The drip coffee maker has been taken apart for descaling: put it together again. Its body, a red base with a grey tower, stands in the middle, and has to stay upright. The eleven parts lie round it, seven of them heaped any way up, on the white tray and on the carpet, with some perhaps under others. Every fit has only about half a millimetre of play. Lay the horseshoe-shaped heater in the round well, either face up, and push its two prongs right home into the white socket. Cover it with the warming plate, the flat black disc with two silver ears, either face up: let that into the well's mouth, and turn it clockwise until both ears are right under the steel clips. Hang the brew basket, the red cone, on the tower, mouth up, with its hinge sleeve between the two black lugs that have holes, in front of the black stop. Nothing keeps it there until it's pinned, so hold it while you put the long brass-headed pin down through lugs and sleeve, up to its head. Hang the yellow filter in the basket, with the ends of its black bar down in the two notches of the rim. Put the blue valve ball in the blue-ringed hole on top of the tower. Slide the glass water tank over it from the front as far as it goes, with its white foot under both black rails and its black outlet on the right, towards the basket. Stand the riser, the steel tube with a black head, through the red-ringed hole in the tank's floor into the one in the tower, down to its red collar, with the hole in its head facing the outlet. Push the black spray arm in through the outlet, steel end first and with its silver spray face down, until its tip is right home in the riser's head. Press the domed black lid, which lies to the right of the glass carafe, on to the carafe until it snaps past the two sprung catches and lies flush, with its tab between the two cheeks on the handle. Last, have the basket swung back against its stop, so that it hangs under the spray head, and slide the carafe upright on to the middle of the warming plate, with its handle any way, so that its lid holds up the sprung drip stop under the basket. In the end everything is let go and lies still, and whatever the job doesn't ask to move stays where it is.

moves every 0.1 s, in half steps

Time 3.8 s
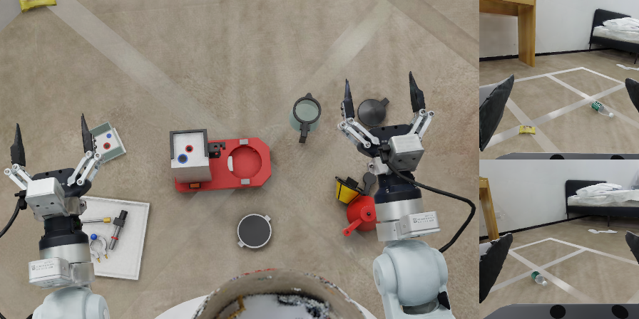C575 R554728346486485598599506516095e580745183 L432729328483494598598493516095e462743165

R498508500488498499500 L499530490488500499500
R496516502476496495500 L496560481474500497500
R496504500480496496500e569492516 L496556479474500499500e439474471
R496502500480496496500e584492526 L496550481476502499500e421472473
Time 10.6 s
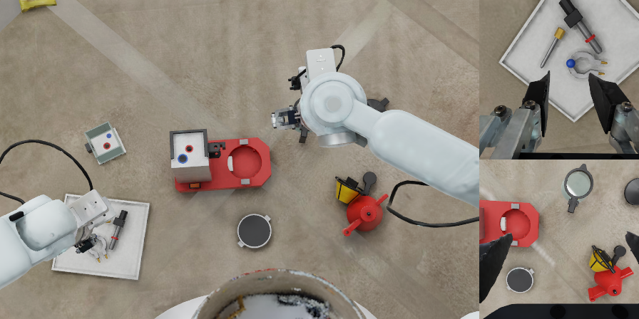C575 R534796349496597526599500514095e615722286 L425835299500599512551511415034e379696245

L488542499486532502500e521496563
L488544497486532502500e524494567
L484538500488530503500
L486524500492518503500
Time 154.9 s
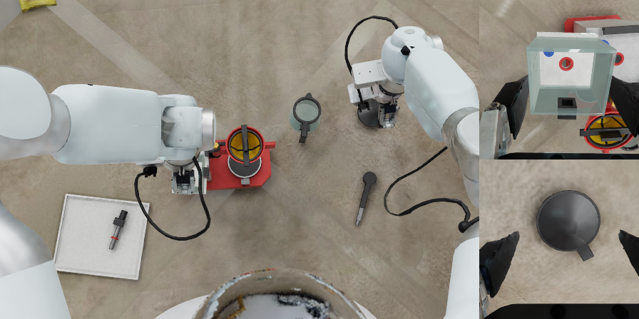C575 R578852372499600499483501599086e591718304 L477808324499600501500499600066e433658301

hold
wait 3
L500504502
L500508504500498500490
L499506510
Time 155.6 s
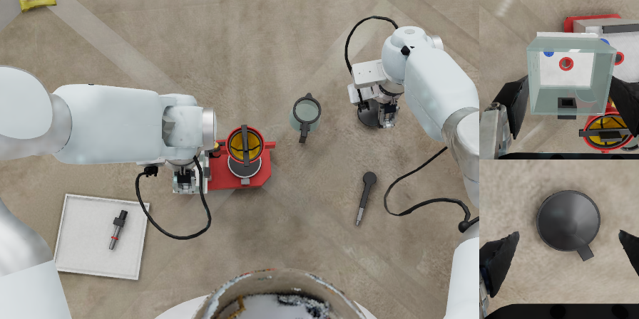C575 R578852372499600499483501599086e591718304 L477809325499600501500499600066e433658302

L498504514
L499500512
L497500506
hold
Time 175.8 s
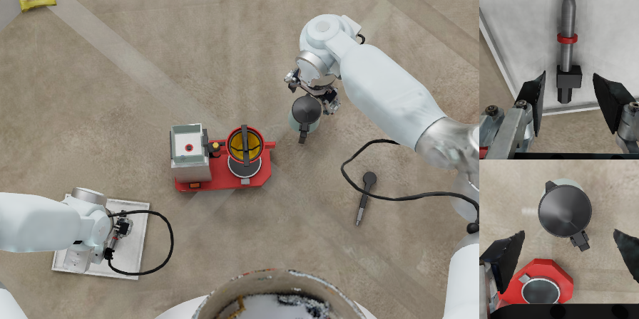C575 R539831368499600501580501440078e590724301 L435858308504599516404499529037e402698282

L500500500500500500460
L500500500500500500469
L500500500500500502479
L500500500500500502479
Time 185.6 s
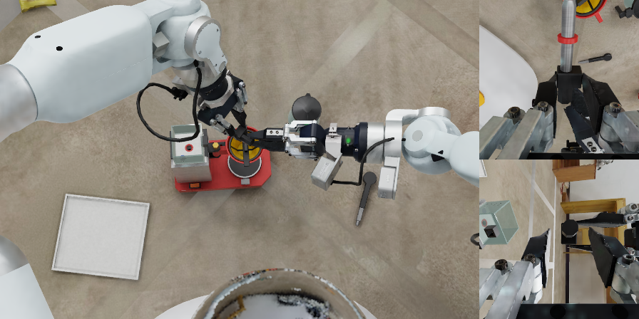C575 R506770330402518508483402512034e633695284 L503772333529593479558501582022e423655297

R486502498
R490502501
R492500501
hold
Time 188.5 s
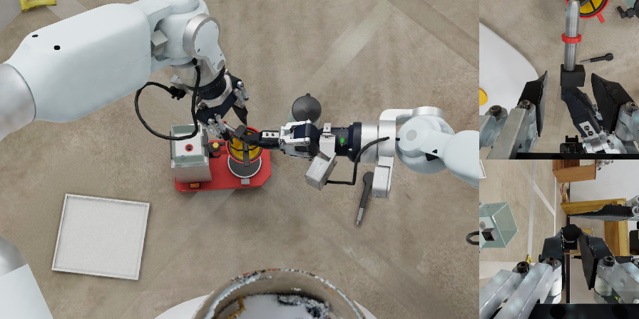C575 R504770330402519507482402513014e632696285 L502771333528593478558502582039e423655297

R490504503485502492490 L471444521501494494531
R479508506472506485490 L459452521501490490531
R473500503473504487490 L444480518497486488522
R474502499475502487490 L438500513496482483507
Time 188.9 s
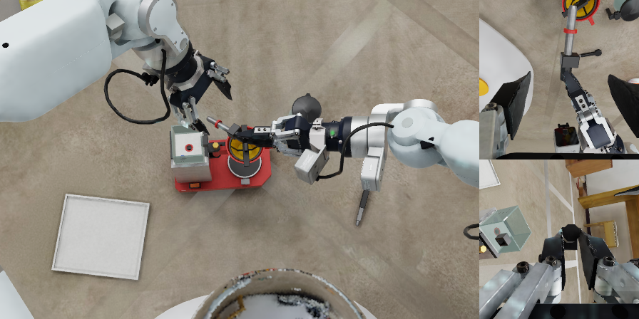C575 R500772332405530507474409531014e631693287 L492762337538591480551497586069e413653290

R482504500481502490490 L440512511496482485500
R480500500481504490490 L448528510496482485500
R480506502476506485490 L454540511496482481500
R480500500481504490490 L459540507496484485500
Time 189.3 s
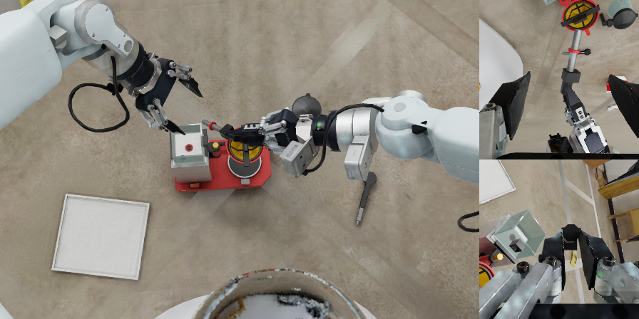C575 R497774333408539506468417546014e629691289 L483767339549585483541495591070e403659285

R482500502483504490490 L465546508494484485500
R482508502479506488490 L469552508494482483500e474560485
R480502502483506490490 L463556508494482485500
R482502502481506488490 L471552511494484483500
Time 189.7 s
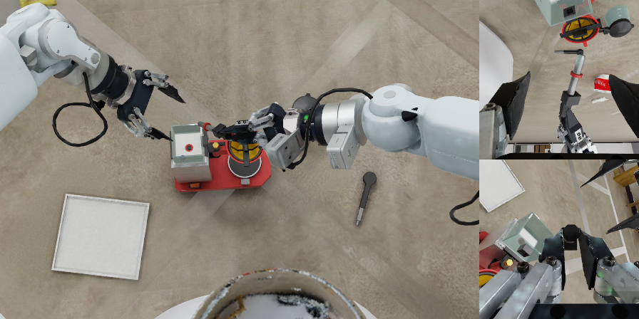C575 R494775334412548504464429560014e626689293 L475778340561578486528495596070e398671281

R481506504478508485490 L472556513494482481500
R479502504483508488490 L471554509494484485500
R480502502485508488490 L469554508493484487500
R480502502481510488490 L470556513492484483500
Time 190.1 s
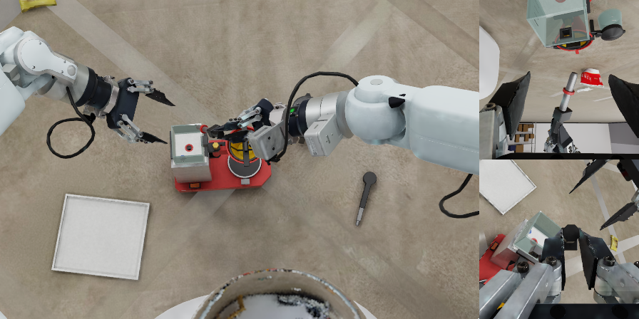C575 R490777335418557503462442572014e622688297 L470789342572568489517497599070e397681280

R480500502483508490490e484504514 L469556508492486485500
R479502504482510486490 L481532508497492494500
R475506507476516483490 L495504509e495520491
R471502509476518483490 L503494506e495514491
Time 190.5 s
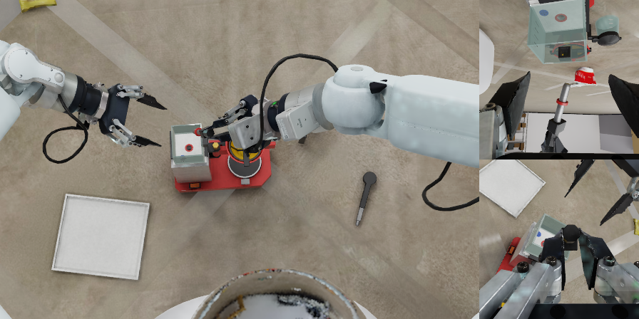C575 R486779335425566501465460585014e616688302 L467794343576565491513499599070e397689280

R473504511476518481490
R473506511476518479490
R473506511478520481490
R473506511480520482490
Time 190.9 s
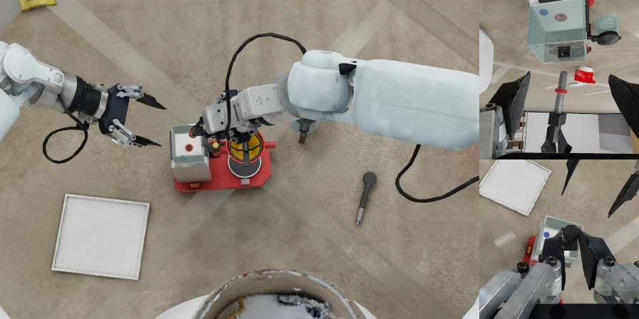C575 R481781337435576499473478594014e608687307 L467794343576565491512499599070e397690279

R475506511480520480490
R472504513482522480490
R472506513482524480490 Le495512491
R479526510487516486490 Le493514489
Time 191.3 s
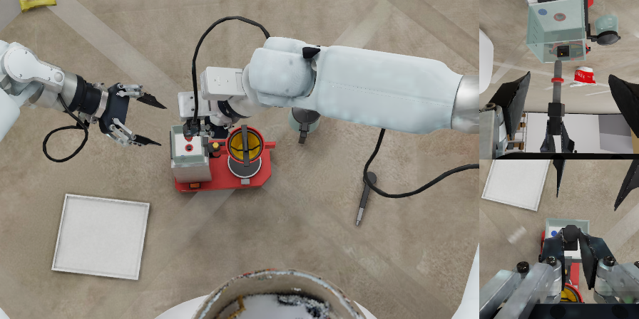C575 R476783338448585496488497599014e596687313 L467794343576565491512499599070e396691279

R487540509494508495490
R499546506496506496490
R500536502e479494508
R498528502e481486508
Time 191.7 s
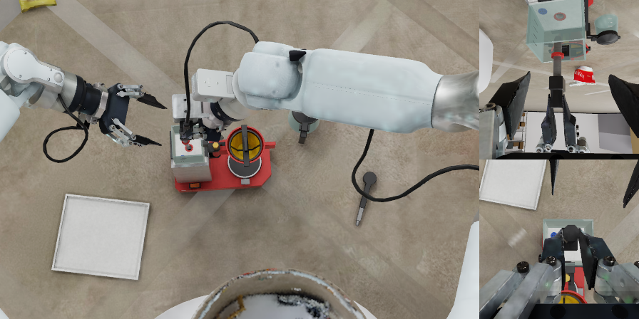C575 R475791339449586495491500600014e592690315 L467794343576565491512499599070e396691278

R504524504
R504520504
R500516502
R500516500e489490505 Le497512492
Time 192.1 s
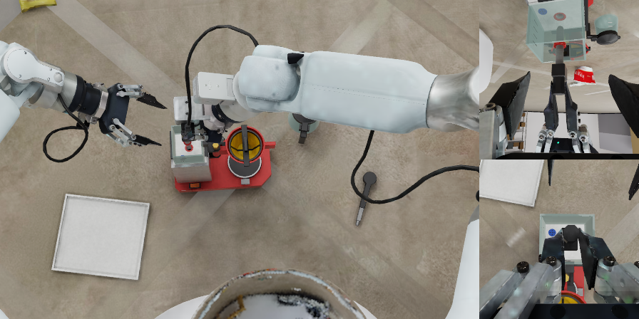C575 R475795339450586496491500600014e590689315 L467794343576565491512499599070e396692278

R500516500e487486507 Le495512491
R502514502
R502510504
R500504502
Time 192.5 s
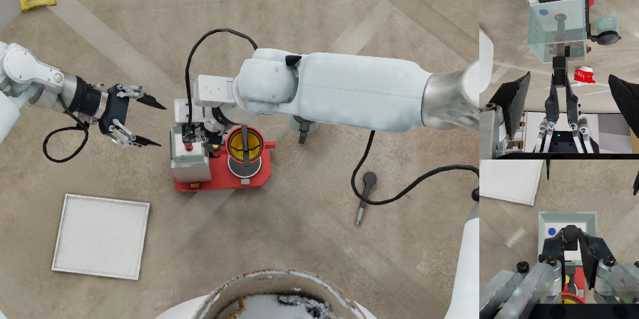C575 R475797339450586496491500600014e588688316 L467794343576565491512499599070e396693277

hold
hold
hold
hold
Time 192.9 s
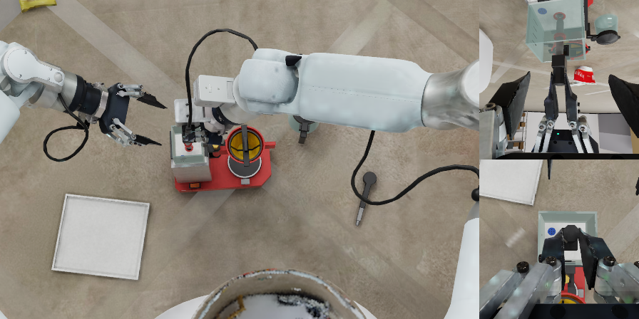C575 R475797339450586496491500600014e588688316 L467794343576565491512499599070e396693277

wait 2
R500502500
R500506498498500502490
R502506498
R504502500
R502504500
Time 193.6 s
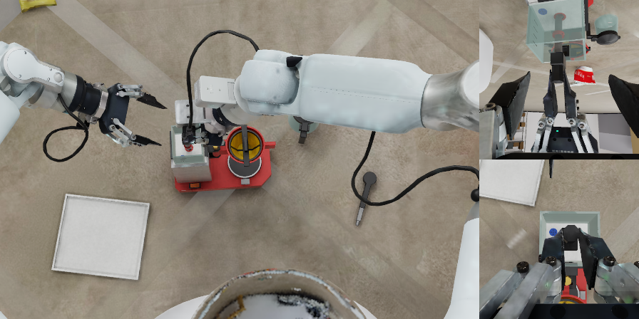C575 R475798339449586495491500600014e588689316 L467794343576565491512499599070e396693277

R502510502
R502514500e489494505
R500514500e487492505
R502508502
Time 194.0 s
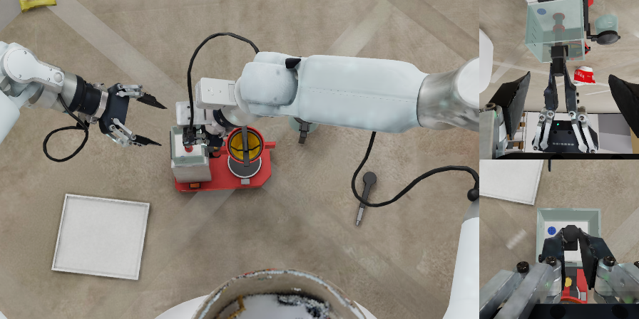C575 R475800339449586495491500600014e587689316 L467794343576565491512499599070e396693277

hold
hold
hold
R500506500
R500512500
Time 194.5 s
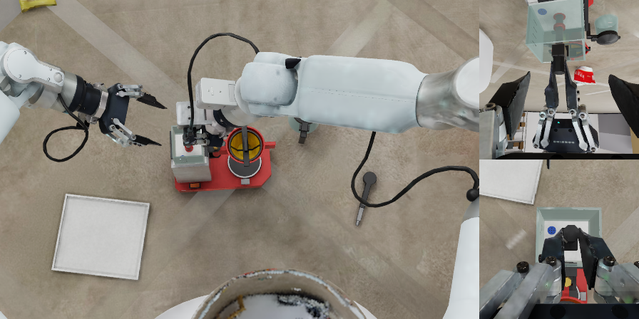C575 R475801339449586495491500600014e586689316 L467794343576565491512499599070e396693277

R500514500
R500514500
R500514500
R500514500
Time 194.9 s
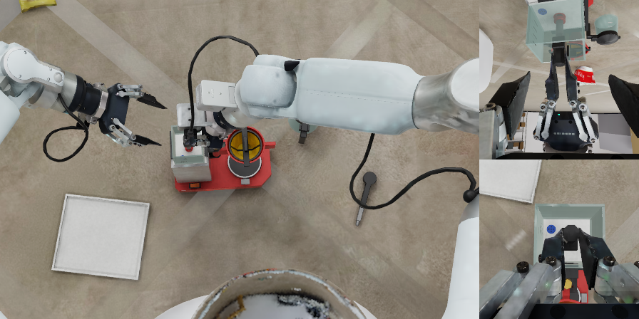C575 R475804339449586495491501600014e586690316 L467794343576565491512499599070e396693277

R500508500
hold
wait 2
R500500500500500500514
R500500500500500500510
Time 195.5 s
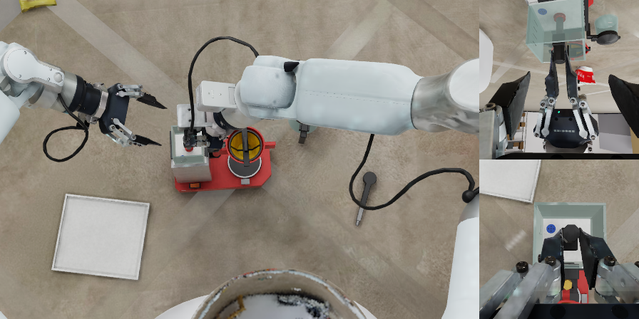C575 R475805339449586495491501600018e585691316 L467794343576565491512499599070e396693277

R500500500500500500507
hold
hold
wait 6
R512480501 L480486482
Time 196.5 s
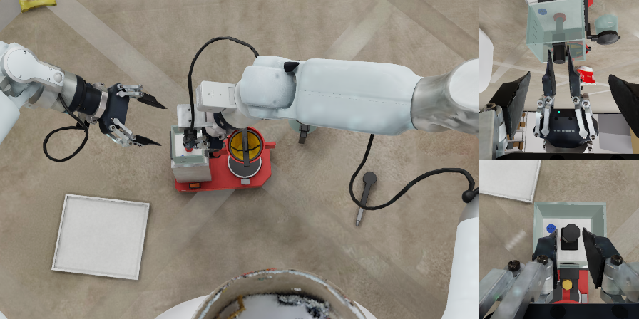C575 R475804339449586495491501600022e586690316 L466794342576565491512499599070e395693276

R524460501 L460472465
R526458503 L459470469
R541470497502492498510 L469472468
R561480491504486496510 L466468462
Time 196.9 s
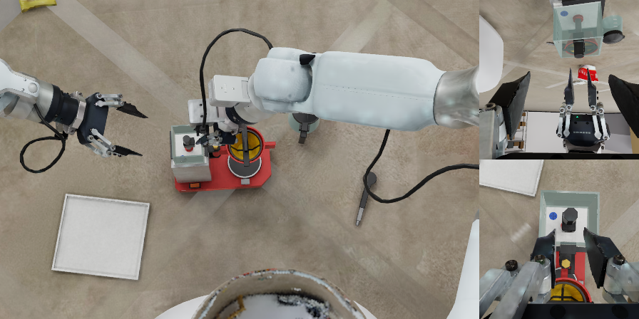C575 R483797339450586495487499599027e592685315 L458788335576565491512499599070e388688268

R565486493507486495507 L462470465
R566494489505484493500 L467472468
R568496486505480493500 L469472468e475492457
R576500491507482493500 L465472468e475492455
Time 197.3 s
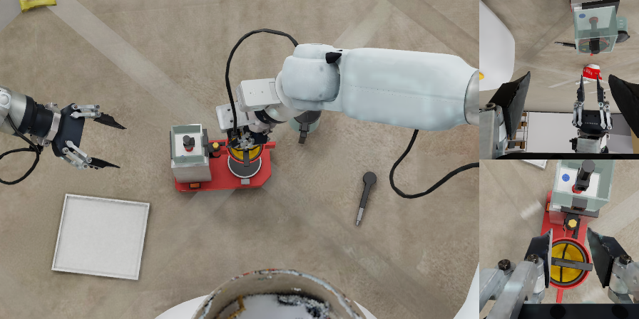C575 R497796338455589493475495597031e599678313 L449782329576565491512500599070e383685260

R553500492505488494500 L480478480
R552502490503486494500 L495490491
R562504489505480494500e532490484 L504494500
R575508493507482493500e541492479 L502498502
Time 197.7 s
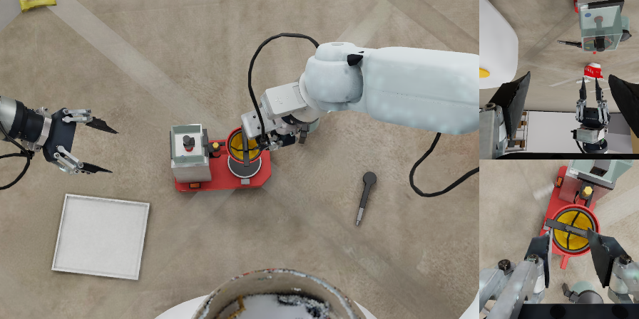C575 R509797337460591492462492592031e605675310 L447781326576565491512500599070e381684257

R551504492502488496500 L502498502
R548510487502486496500 L502498502
R559520491505482493500 L504498502
R572526488503482492500 L504498502
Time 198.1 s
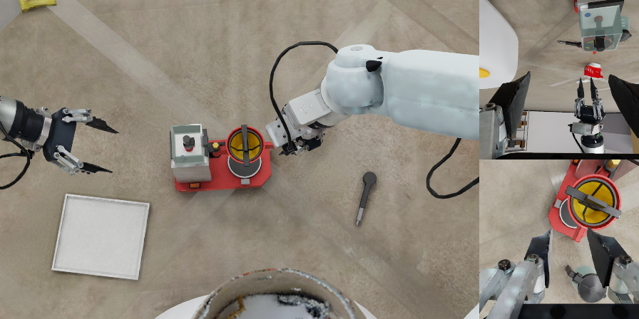C575 R519800335464593490453491588031e609673308 L447781327576565491512500599070e381684257

R549516494503488494500 L502498500
R549522496503488494500
R553532492505480494500e515512490
R567540492503480492500e518516488
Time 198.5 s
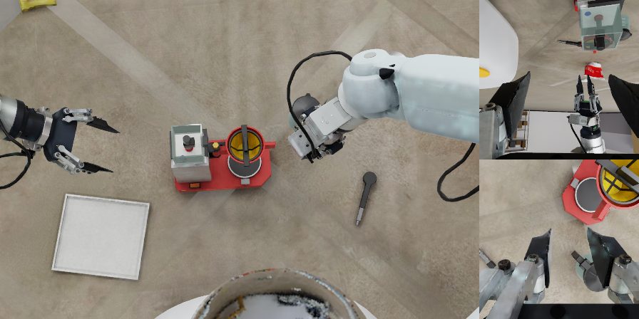C575 R530805334470595489441490580031e611674306 L448781327576565491512499599070e381684257

R545528493500488496500
R543530497502488496500
R551542494503482494500
R561550491503482492500
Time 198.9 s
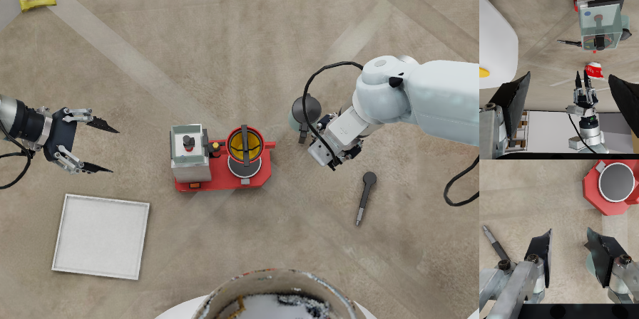C575 R541813332475596488430491571031e612676306 L448780327576565491512499599070e381684257

R543534495503488494500
R537536494500486496500
R543546495501482494500
R555556494501482492500
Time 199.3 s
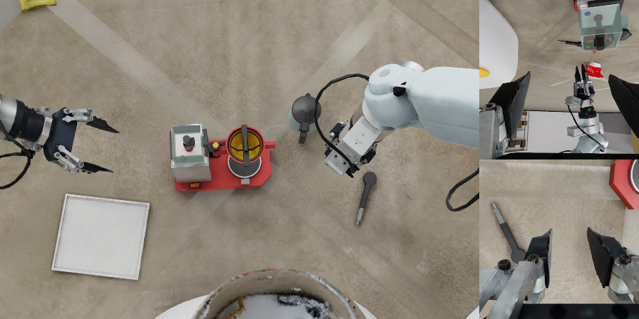C575 R550822331481597486421493562031e611679306 L448780327576565491512499599070e381684257

R537538496500486496500e500522498
R539538496500486496500e500524498
R543546495502482496500
R551556494501480494500
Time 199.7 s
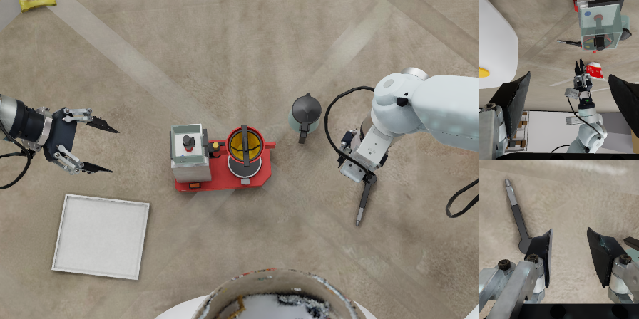C575 R557829331485598485415494552031e611683306 L448780327576565491512499599070e381684257

R537540494499486494500
R538538498501488494500
R543546497500482496500
R547550491501482494500
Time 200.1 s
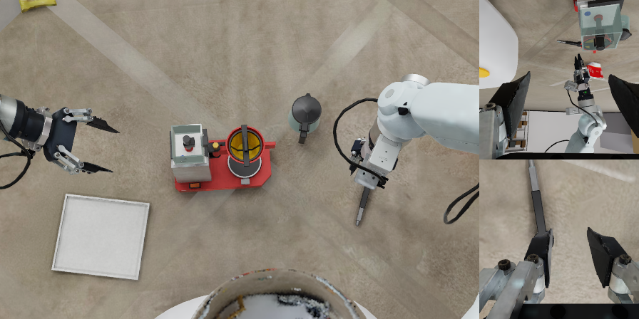C575 R566840329491598484408498539031e608688308 L448780327576565491512499599070e381684257

R539540496500486496500
R525532495498490498500
R518530498500494498500
R512526497e498524496
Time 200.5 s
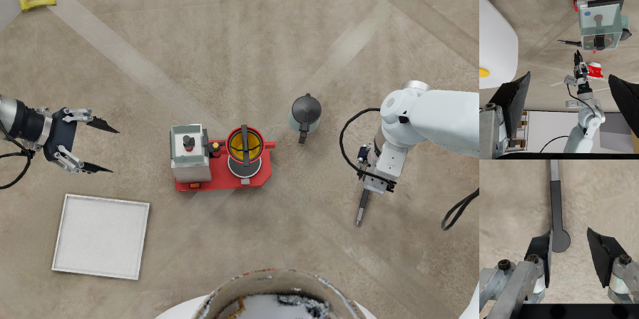C575 R571846329493598483406499533031e605693308 L448780327576565491512499599070e381684257

R511522495500496498500e501522494
R508518497
R506514497
R506514499500498500500
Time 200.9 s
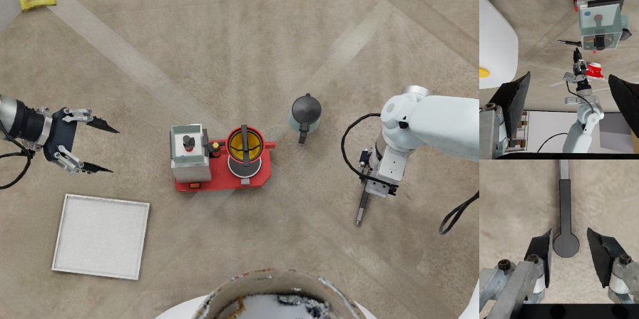C575 R573850328495598483405500531031e605696307 L448780327576565491512499599070e381684257

R504514498500496500500
R506514499
R504508498
R504504498
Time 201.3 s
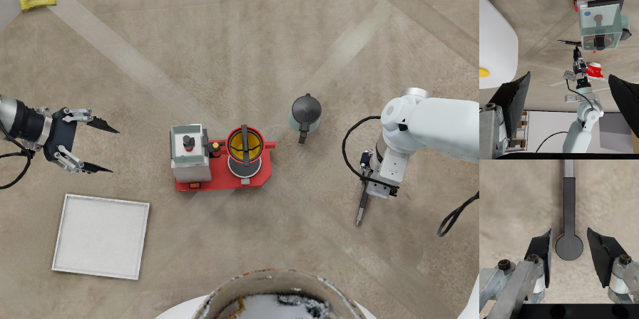C575 R573852328495598483405500530031e604698307 L448780327576565491512499599070e381684257

hold
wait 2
R498510496502498498500
R497518494504496498500
R493518489
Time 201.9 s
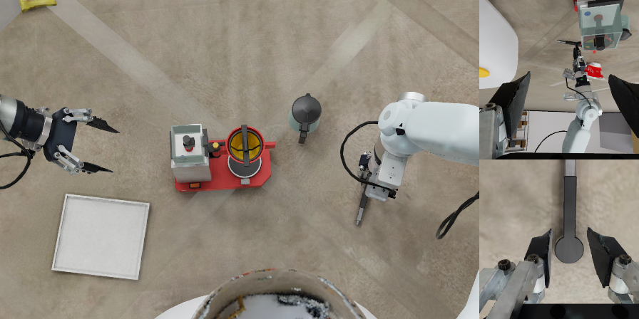C575 R573854327496599485404500528031e604699307 L448780327576565491512499599070e381684257

R497514492
R498514498
R500516500
R500514500
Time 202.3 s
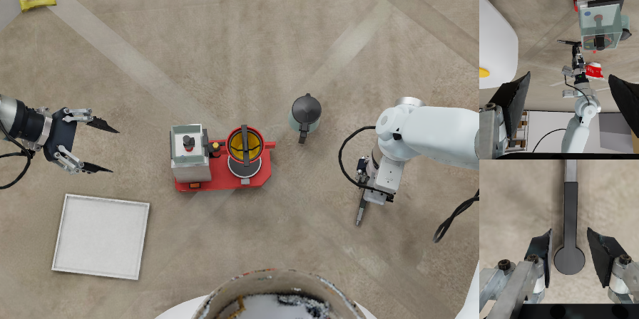C575 R573857326496599485404500528031e602701307 L448780327576565491512499599070e381684257

R500510500
R500506500
hold
hold
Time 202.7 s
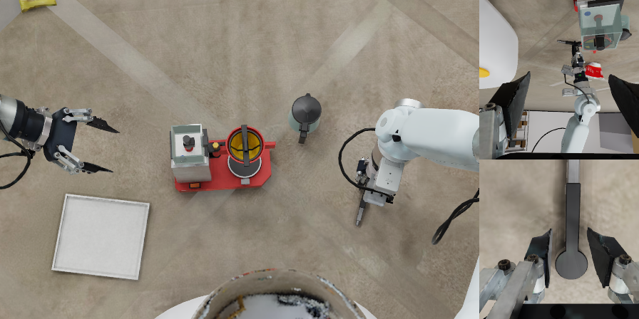C575 R573858326496599485404500528031e602702307 L448780327576565491512499599070e381684257

hold
hold
R498500502502500500470
R498500502502500500469
R498500498500500502479
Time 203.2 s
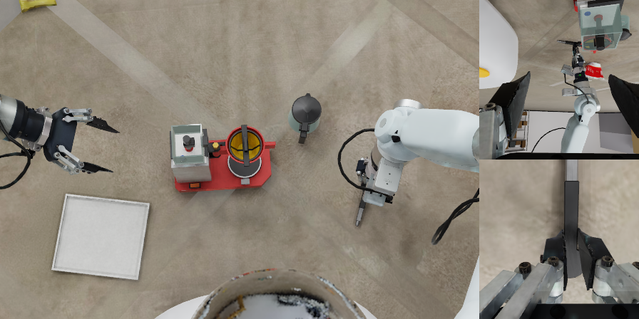C575 R572858326496599486404500528012e602702307 L448780327576565491512499599070e381684257

R500500500500500500490
R504500500500500500490
R502500500500500500490
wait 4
R500480500 L525510513
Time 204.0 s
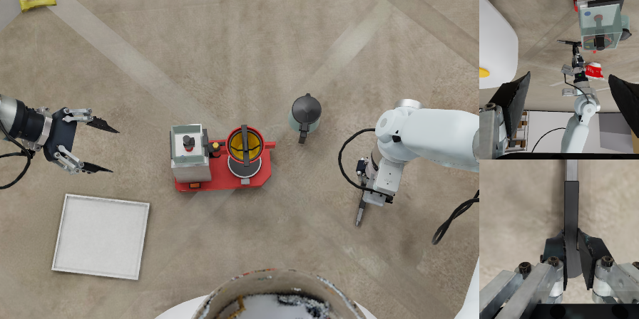C575 R573858326495599485404500528012e603701307 L448781327576565492512499599070e381685258

R500460500 L550522524
R496452502 L562528523
R480450502500512500490 L558528523
R465446504500522500490 L558528525
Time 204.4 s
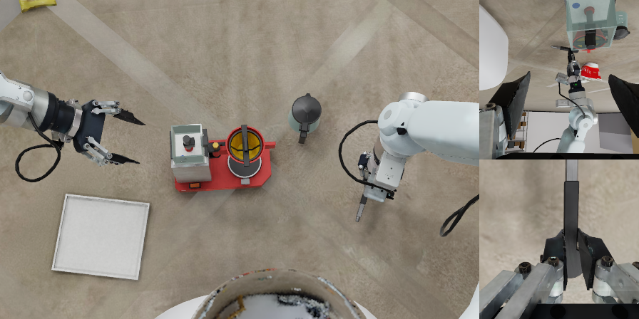C575 R571848327495599486406501534012e607695307 L460786333576565491512499599070e386688265

R459444505500522502490 L558526525
R459446505502522502490 L558526525
R461446506502524500490 L559528527
R459448503500524502490e523482489 L559526527
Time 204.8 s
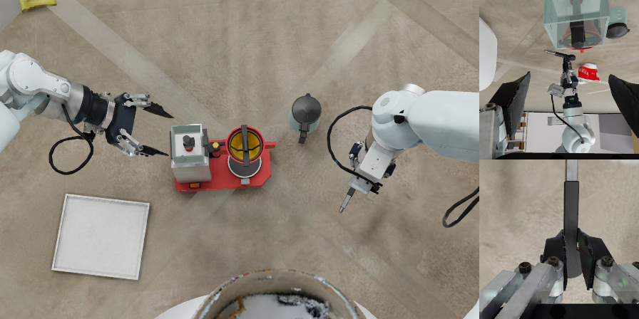C575 R564838329493599488414500551012e610688306 L472791338576565491512499599070e392692273

R457446507500522502490e521486488 L557526527e533534530
R457446507500524502490 L559526529e537534530
R455446507500524502490 L557526527
R455446507500524502490 L532514516
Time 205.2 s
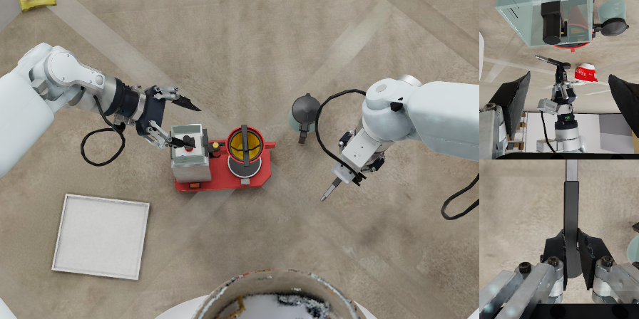C575 R556827331491599490425500566012e614685304 L484796343576565491513499599070e399697279

R453444509500526502490 L507506505
R457450507500522502490
R455454509500522502490
R449452508500526502490
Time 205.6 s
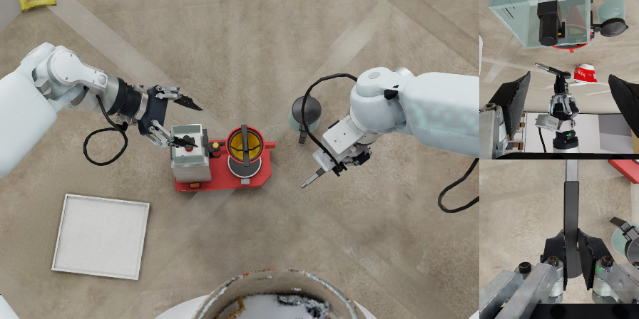C575 R548817333488599492439499579012e614682304 L484796343576565491512499599070e399697280

R453456509500522502490e504500498
R447460508500520502490e498506502
R439464509500526504490
R443468507500522504490
